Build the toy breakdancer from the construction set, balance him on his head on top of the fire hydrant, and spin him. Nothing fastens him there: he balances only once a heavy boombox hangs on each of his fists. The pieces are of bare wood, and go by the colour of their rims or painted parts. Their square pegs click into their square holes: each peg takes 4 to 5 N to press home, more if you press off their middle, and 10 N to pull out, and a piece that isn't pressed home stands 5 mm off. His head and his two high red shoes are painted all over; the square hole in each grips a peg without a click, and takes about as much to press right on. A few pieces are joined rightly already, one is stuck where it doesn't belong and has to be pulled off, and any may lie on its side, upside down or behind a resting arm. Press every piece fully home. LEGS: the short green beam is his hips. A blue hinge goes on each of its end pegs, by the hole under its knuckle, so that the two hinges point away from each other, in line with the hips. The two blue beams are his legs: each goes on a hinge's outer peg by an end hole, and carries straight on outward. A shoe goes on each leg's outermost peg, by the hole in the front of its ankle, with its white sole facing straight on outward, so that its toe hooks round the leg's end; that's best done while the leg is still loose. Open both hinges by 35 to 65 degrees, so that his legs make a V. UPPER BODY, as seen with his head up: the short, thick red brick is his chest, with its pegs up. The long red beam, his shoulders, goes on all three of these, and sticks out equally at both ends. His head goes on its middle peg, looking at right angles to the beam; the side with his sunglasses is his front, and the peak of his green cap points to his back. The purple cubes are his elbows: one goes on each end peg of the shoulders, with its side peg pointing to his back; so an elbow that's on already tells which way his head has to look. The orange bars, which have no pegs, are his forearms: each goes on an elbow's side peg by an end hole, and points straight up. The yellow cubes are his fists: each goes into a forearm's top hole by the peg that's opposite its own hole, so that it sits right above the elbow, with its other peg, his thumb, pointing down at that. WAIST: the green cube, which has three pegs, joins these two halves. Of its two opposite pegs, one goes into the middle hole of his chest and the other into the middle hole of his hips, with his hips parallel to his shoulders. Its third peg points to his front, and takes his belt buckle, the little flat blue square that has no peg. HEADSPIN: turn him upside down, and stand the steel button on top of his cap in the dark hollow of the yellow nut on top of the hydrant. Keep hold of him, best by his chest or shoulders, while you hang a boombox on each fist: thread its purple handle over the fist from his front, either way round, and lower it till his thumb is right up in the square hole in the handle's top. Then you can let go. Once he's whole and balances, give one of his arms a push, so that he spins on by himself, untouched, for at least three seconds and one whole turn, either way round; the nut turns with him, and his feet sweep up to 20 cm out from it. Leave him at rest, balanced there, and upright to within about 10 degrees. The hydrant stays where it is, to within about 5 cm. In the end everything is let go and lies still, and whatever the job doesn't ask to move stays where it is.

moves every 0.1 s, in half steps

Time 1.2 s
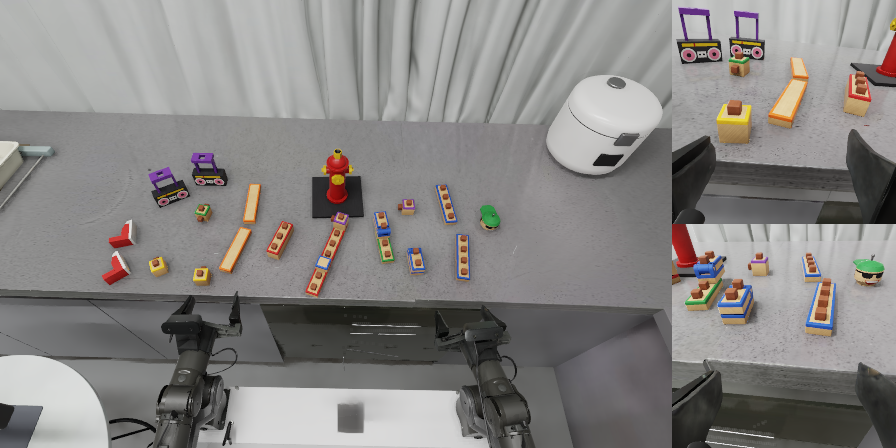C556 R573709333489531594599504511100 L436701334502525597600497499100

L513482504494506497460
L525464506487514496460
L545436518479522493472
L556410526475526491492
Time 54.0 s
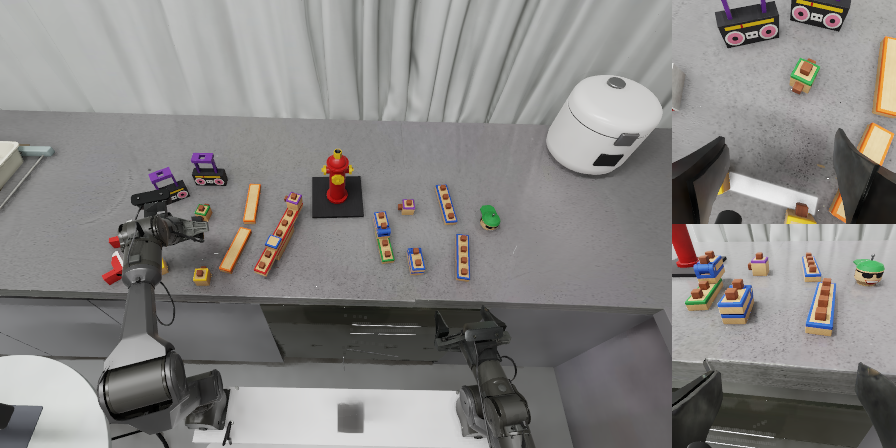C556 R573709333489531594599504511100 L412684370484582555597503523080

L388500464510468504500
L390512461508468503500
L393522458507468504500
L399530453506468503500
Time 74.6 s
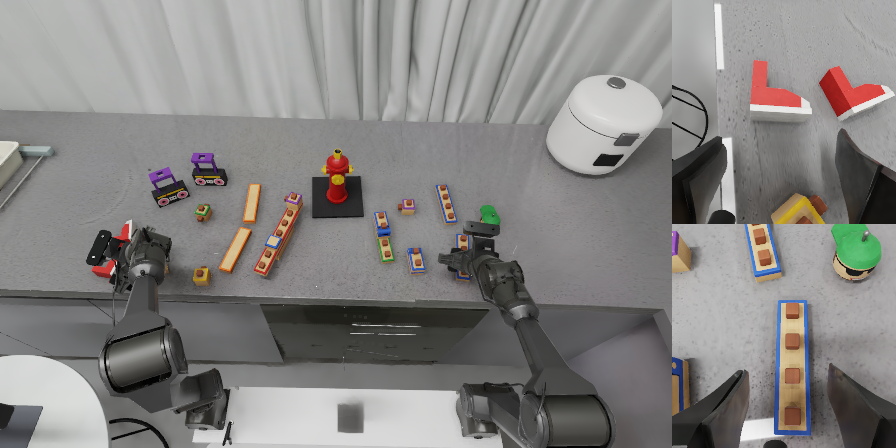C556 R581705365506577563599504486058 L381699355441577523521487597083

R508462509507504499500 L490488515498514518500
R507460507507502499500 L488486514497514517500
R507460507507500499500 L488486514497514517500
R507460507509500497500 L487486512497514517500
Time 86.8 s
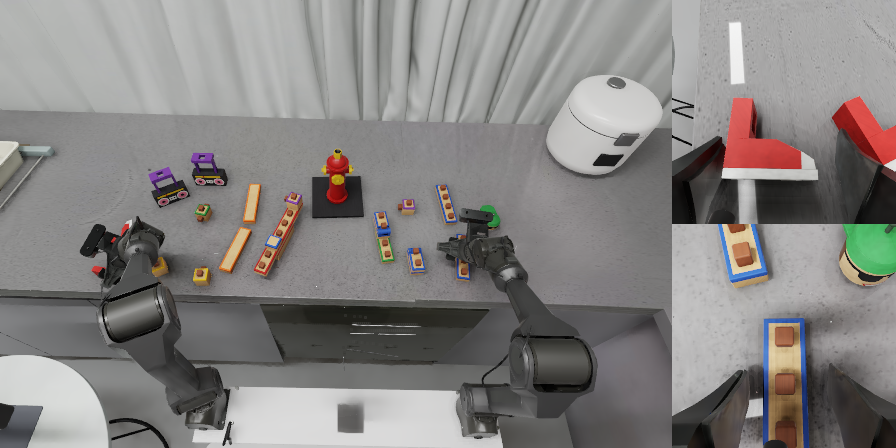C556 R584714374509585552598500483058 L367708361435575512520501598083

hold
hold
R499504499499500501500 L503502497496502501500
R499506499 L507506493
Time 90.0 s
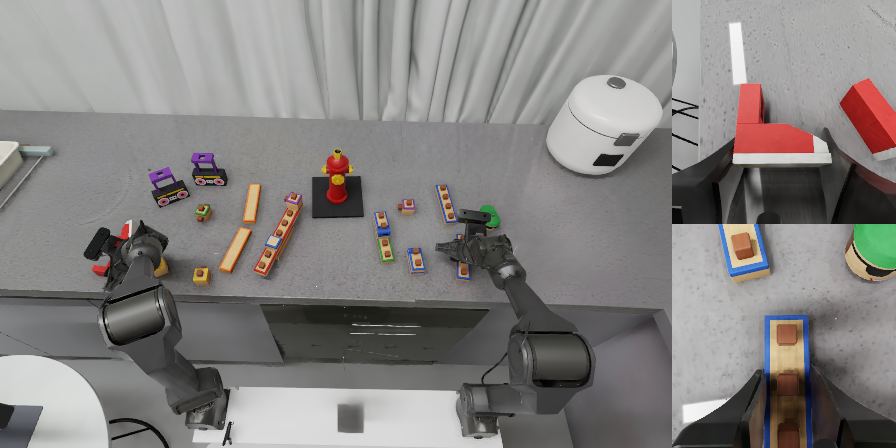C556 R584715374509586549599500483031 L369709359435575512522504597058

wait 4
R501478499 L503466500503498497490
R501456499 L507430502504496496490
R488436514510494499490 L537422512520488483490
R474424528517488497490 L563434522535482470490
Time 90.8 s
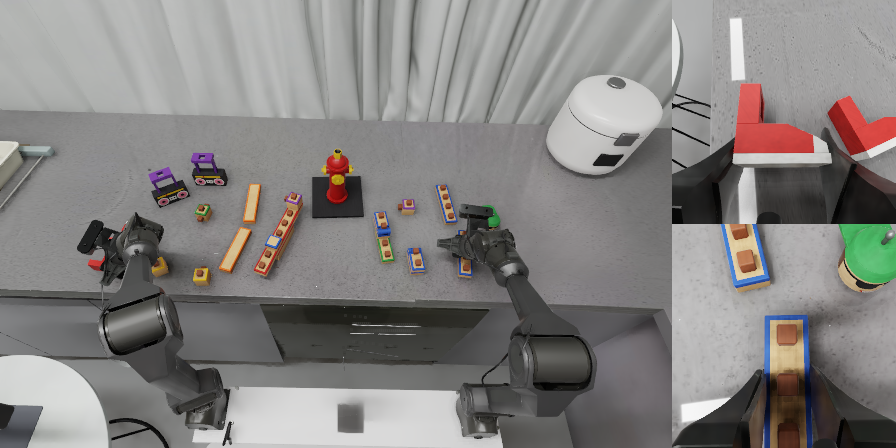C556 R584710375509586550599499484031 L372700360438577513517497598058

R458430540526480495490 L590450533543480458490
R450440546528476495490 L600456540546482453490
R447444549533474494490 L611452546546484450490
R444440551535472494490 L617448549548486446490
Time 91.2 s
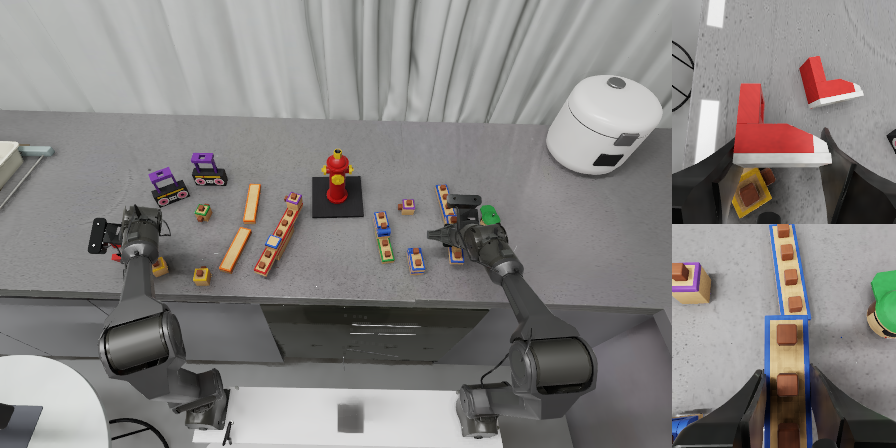C556 R575703381504579561600498496031 L387693363456587524502474597058

R441436551537472495490 L626440550546490441490
R440434550537472495490 L632434551545492440490
R434430547538472496490 L639424546544496439490
R431430544538472496490 L645416544544500436490
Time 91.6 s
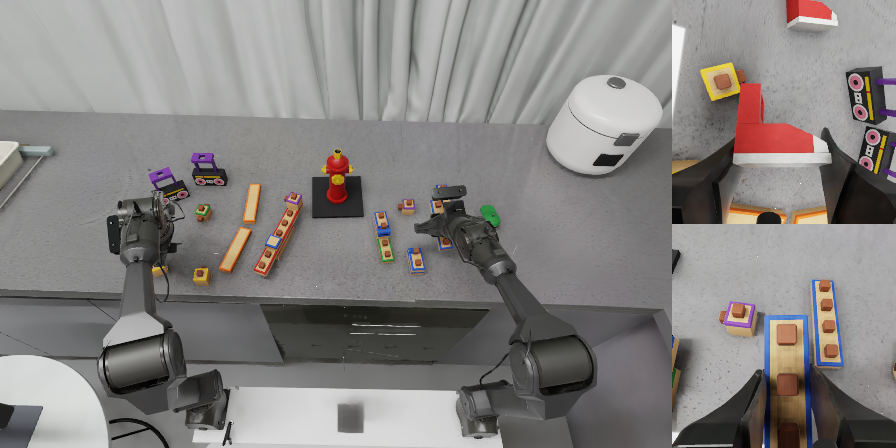C556 R565696388495569572599495511031 L406684367481590540486457589058

R430428540538474496490 L652406537542504434490
R427426537540474498490 L656398533541508433490
R423424533541472499490 L659404524535510430490
R422424528541472499490 L661414520528512426490
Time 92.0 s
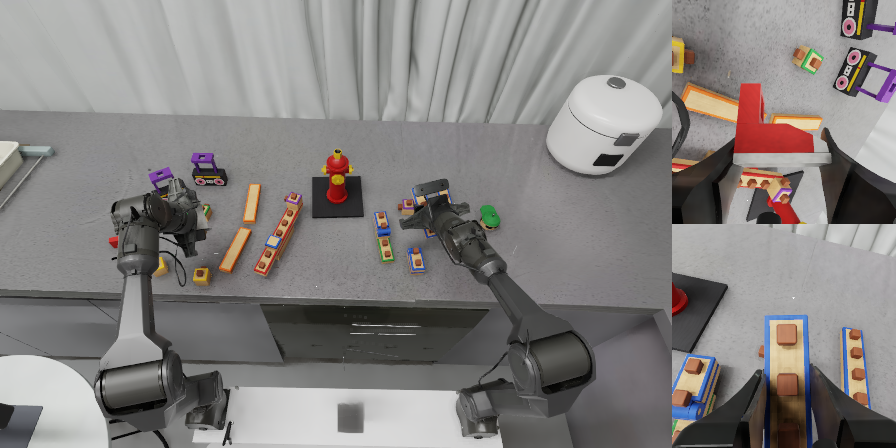C556 R554689392485558580596490525031 L428672368511584554473450583058

R416430523540470501490 L657438518518512421490
R413434517541470502490 L651456518511510420490
R409442510540468504490 L643472518503506419490
R405450503538468505490 L634480515496502418490
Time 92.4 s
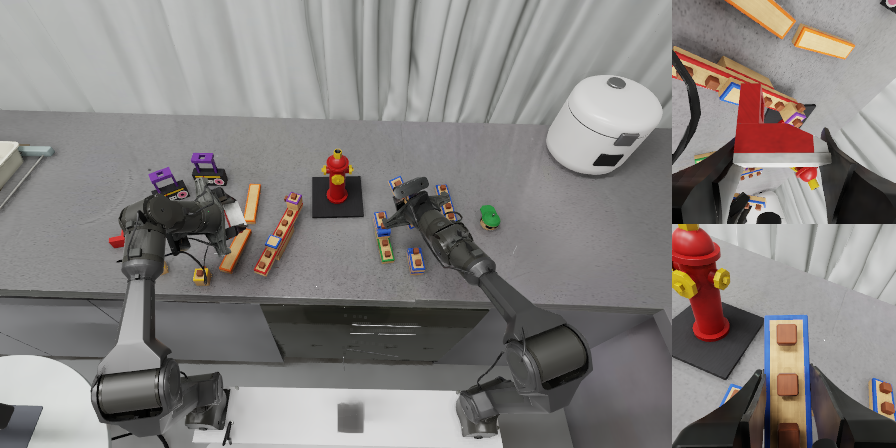C556 R540684395472545585591484539031 L450669366543574552463462585058

R404466493534468506490 L623476518492496416490
R403474485532466505490 L617472518489494414490
R401478476531466506490 L609466520483490413490
R402478470531466509490 L601462519480488413490
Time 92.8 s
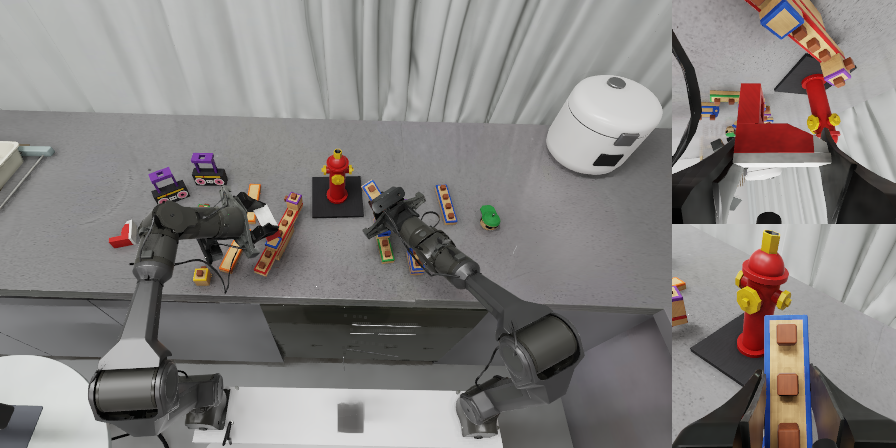C556 R525685392457536583582478553031 L466670365566559546453484587058

R403476463531466512490 L590458521475486413490
R403474457531464512490 L580456523472484413490
R406472449531464512490 L569454525468482415490
R409472443531464515490 L562452527465480414490
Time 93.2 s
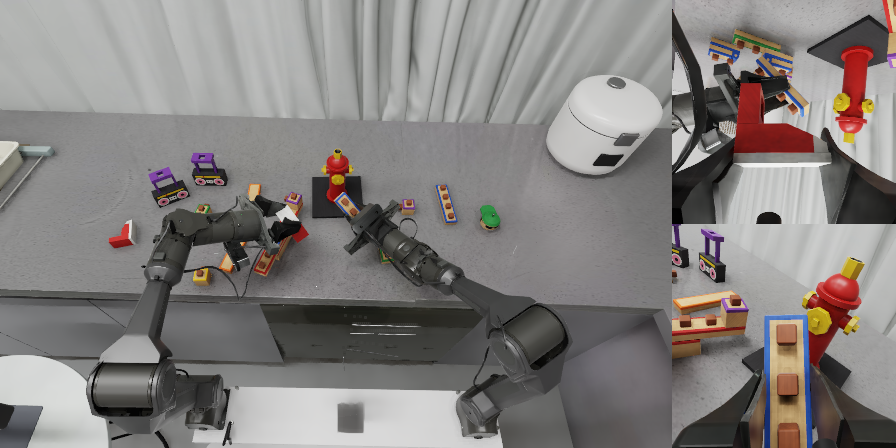C556 R509688385441527576571473565031 L479668363581540543449513585058

R423470443527470516490 L548456529466480422490
R434466449525474517490 L538458530467482429490
R451464458521480516490 L523470536471484441490
R462462464518482516490 L515482538471484450490
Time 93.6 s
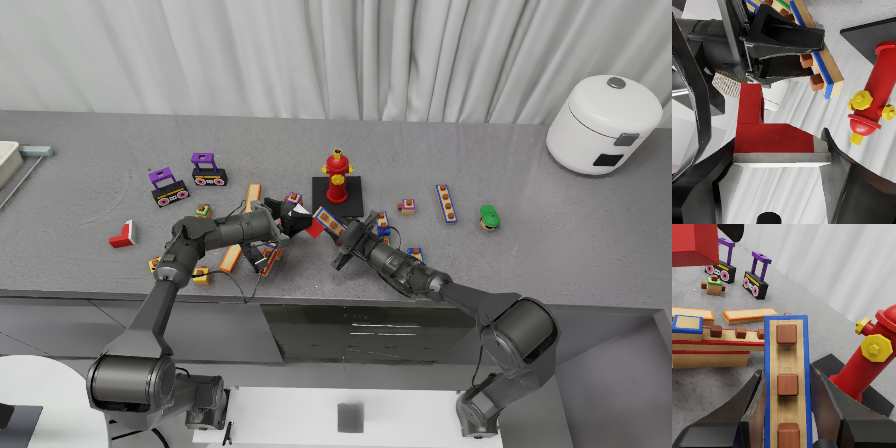C556 R498690377429521568561468573031 L485667364586526544449535579058

R474460473515488516490 L506494541475486460490
R481460477514490517490 L503500541478488468490
R488460484512494516490 L502496537482490473490
R493460490511496514490 L501490533485490473490
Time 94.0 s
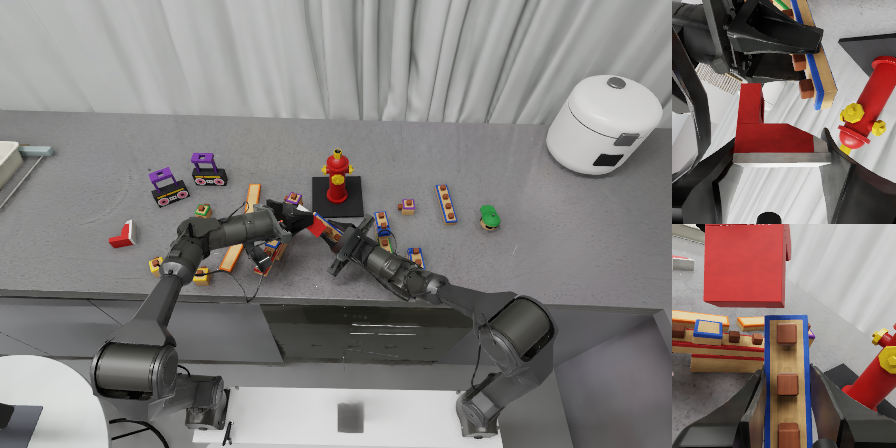C556 R495690374426518565557467575031 L485671367586526544449543574058

R496460493510498513490 L502482528488490473490
R497460494508498514490 L502478526489490474490
R499460496508500514490 L502474523491490473490
R499460496508500514490 L504474521491492473490
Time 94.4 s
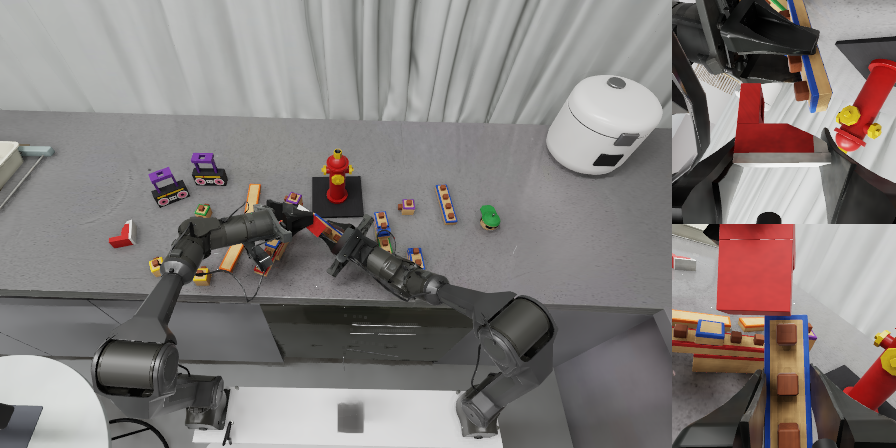C556 R495690373425518564557467575031 L485672367585526545448544574058

R500460497508500514490 L504474521492492474490
R501460499508500514490 L504474521492492474490
R500458497508500514490 L502472520492492474490
R500458497508500514490 L502472520492492474490
R500458497508500514490 L502472520492492474490
R500458497508500514490 L502474520492492474490
R500458497508500514490 L502474520492492474490
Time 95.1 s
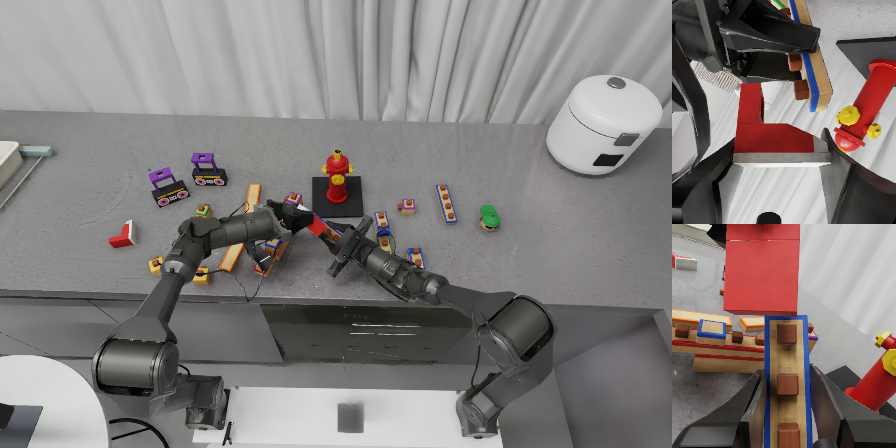C556 R495690373425517564556467575031 L485672368586526545448545573058

R500458497508500514490 L504474518493492476490
R501464499507500513490 L503474517495494477490
R501472499504500510490 L503474517493494479490
R503480500503502506490 L503474514493494479490
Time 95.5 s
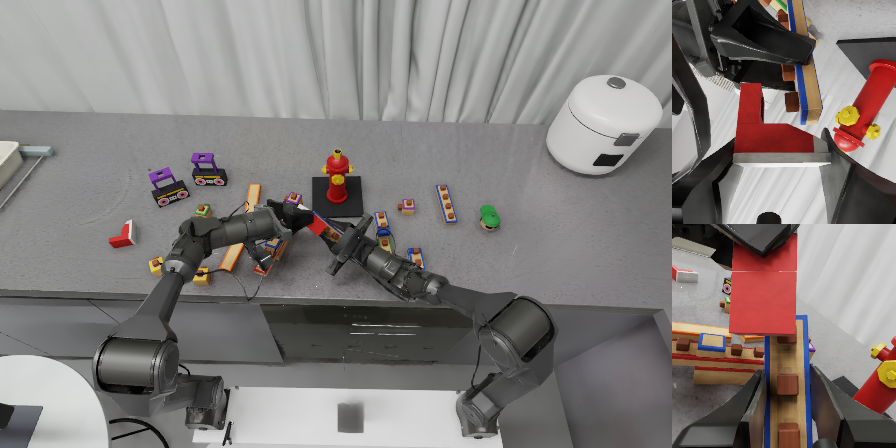C556 R494687373424513564557467575031 L485672368586525545448546572058

R503486500 L503474514495494477490
R503488500 L503472514496494479490
R503488500 L503472514496494479490
R503490500 L503474514496494479490
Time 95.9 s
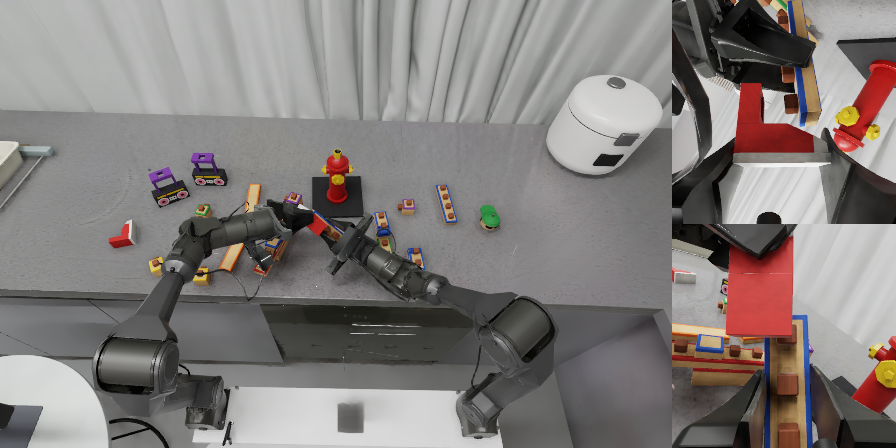C556 R494686373424512564558467575031 L485672368586525545448546572058

R503490500 L503474514496494479490
R503490500 L503474514496494479490
R503490500 L503474514496494479490
R503490500 L503474514496494479490
R503490500 L501474513496494482490
R503490500 L501478510497496486490
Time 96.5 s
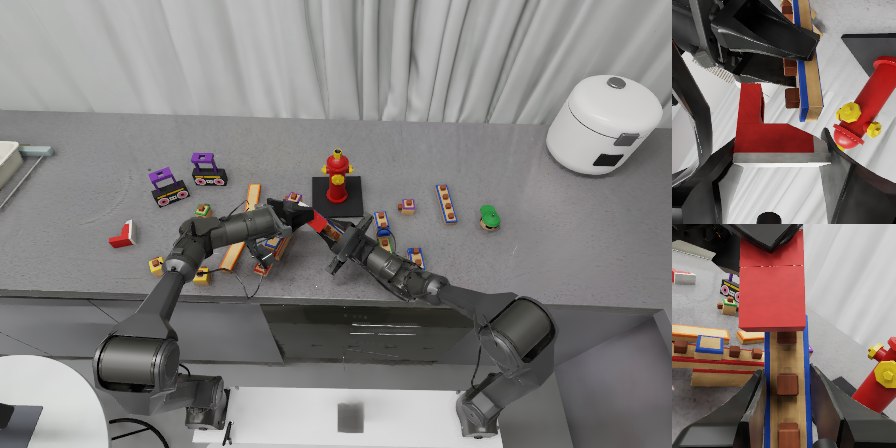C556 R494686373424512564558467574031 L486671369586522546449549571058

R503492500 L501482507499498490490
R503494500 L500484506499498490490
L501484504499498490490
L501482504499498490490
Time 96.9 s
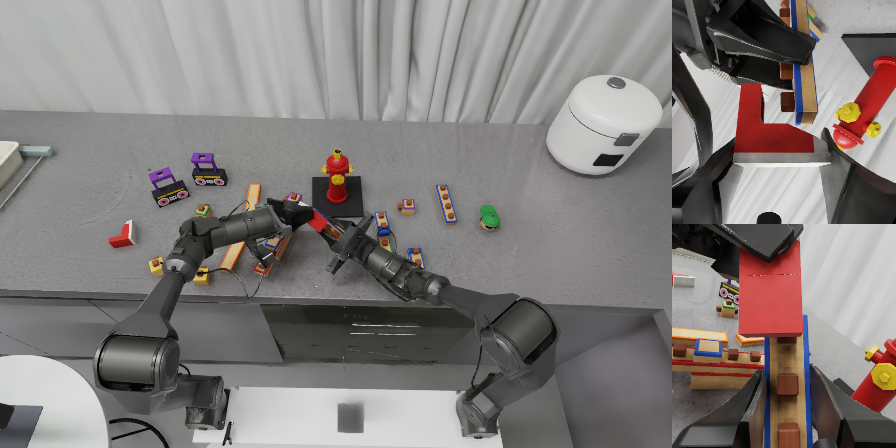C556 R494685373425511565559467574031 L486671369586522546449550570058

L501482504499498490490
L501482504499498490490
L503490509497498491490
L504496513494498491490
L505498514494498491490
L505496514494500491490
L507494513494500491490
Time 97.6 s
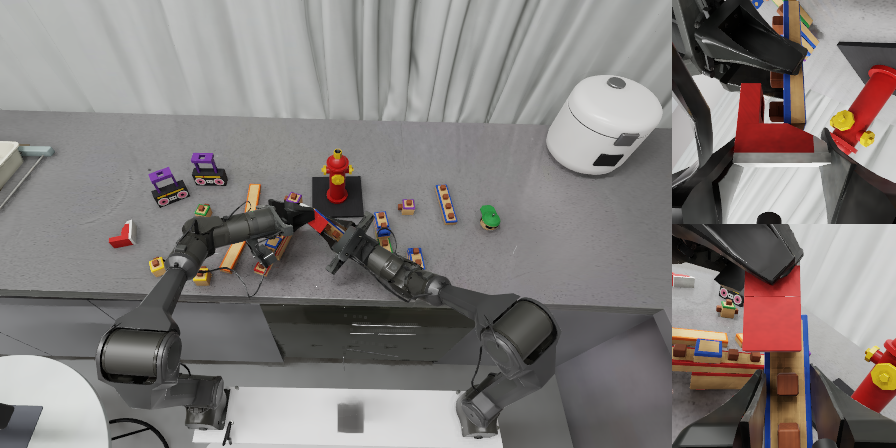C556 R495685373425511565559467574031 L486674371586523545449552569058

L505488511497498491490
L507486510499500490490
L507488510497500491490
L507486507499500493490
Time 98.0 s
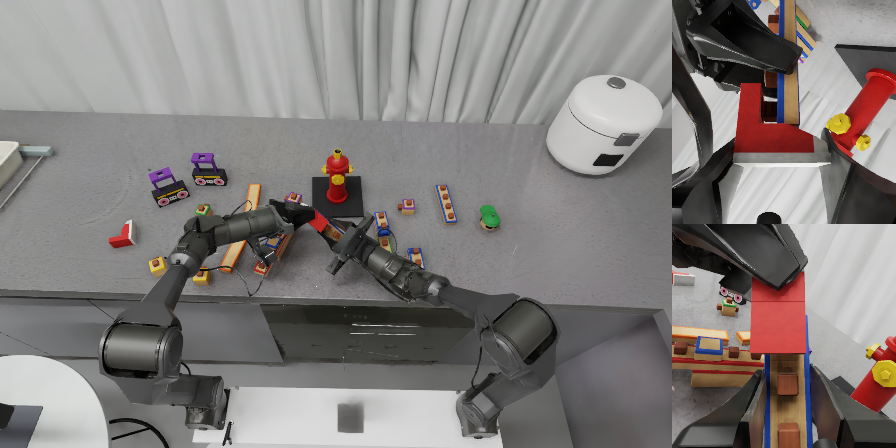C556 R495686373425512565559468574031 L486675372586524545450554568058

R497496500 L507484504500500492490
R497496500 L506482503500500492490
R499496501 L506482503500500492490
R499496501 L506482503500500492490
R499496501 L506482503500500492490
R499496501 L506482503500500492490
R499496501 L506484503500500492490
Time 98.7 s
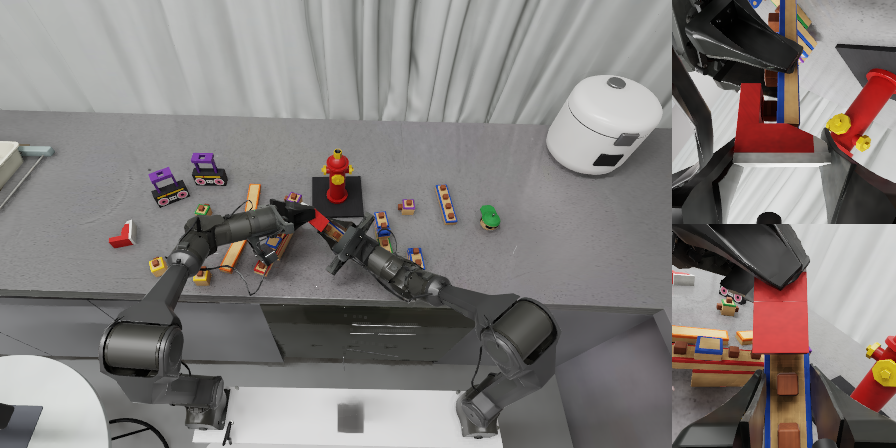C556 R495686373425512565559468574031 L486675372586523545450554567058

R500496500 L506484503500500494490
R499496501 L503486500
R499496501 L503486500
L501488499
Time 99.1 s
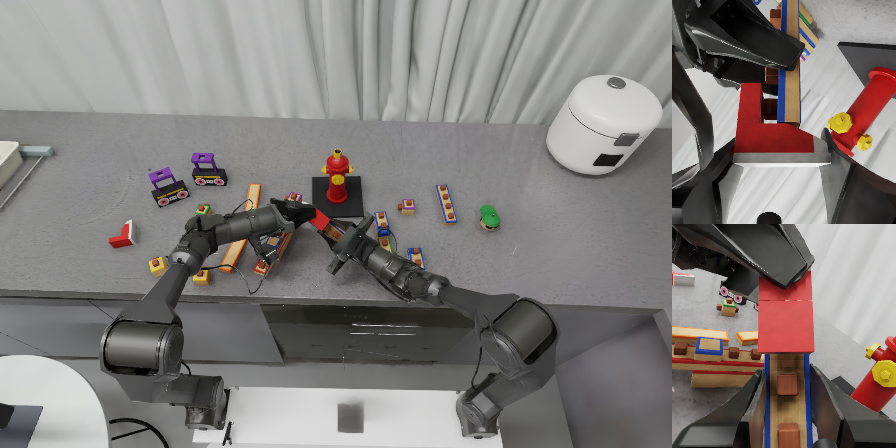C556 R495685373425512565559468574031 L487675372586522545450555567058

L501488499
L501488499
L501488499
L501488499
L501490499
L503492497
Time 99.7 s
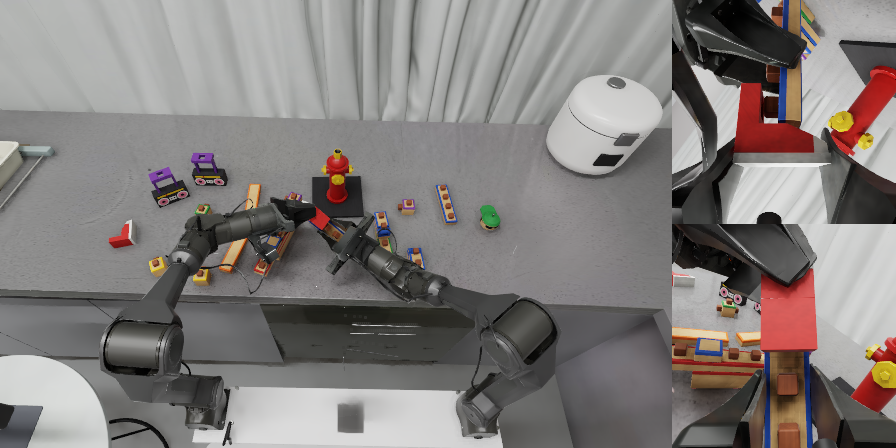C556 R495685373425511565559468574031 L487674373586522545451555567058

L501494499
L501494499
L501494499
L501496499
L500496497
L500496497
L501496499
L499498499
L499500499
L496502501499498499490
L493504504
L493506507
L491508508
L493508507
L494506506
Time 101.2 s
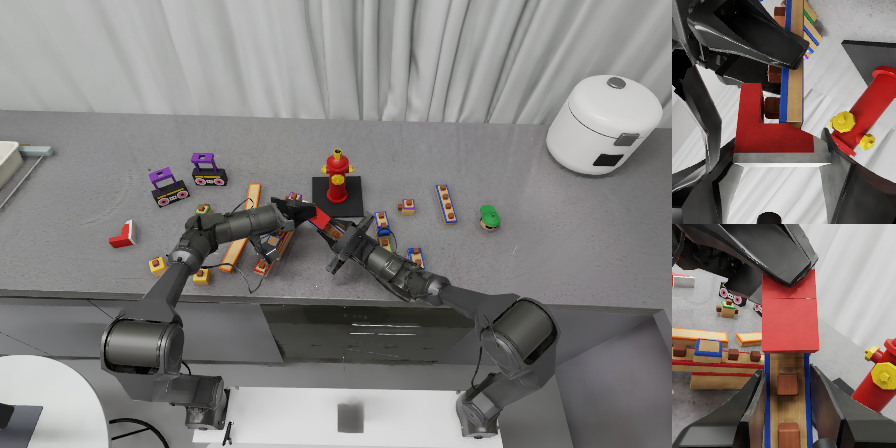C556 R495685373425511565559467574031 L487674373587521545452556567058

L493506504
L493506504
L494506503
L494506503
L494506503
L494506503
L494506503
L494506503
L497506503
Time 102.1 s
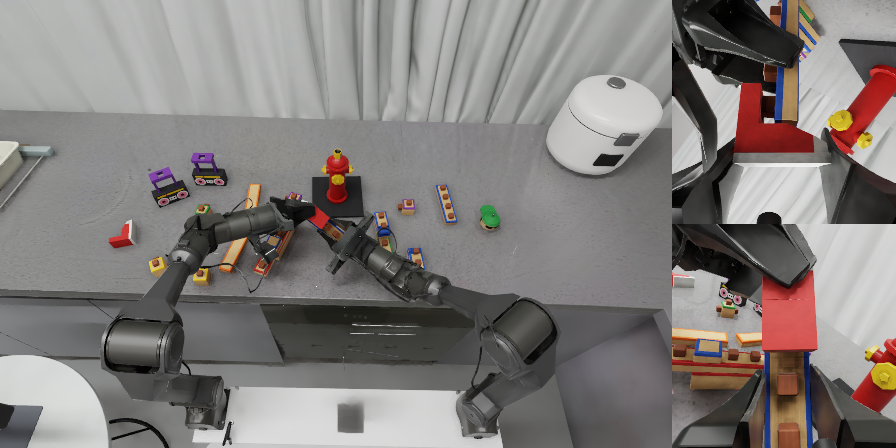C556 R495685373425511565559467574031 L486674373587521545451556567058

L499504501
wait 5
R499484496504498504490 L488516511497492503490
R497468494507496507490 L477528522496488507490
R496458493510494507490 L474532531494486511490
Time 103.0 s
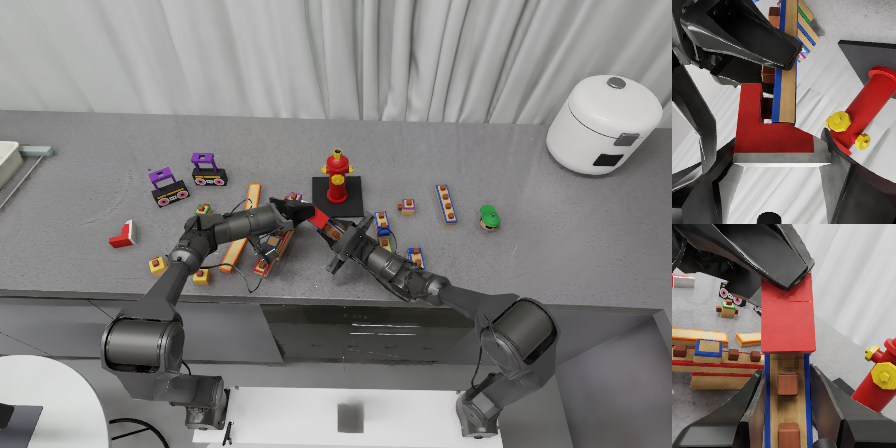C556 R494685373424511565559468574031 L486675374586522546451557566058

R493448490515492507490 L468538539491486517490
R496452490514492506490 L474534531493490515490
R496450490515494507490 L477528528494490514490
R495446489514496512490 L473532529496484510490
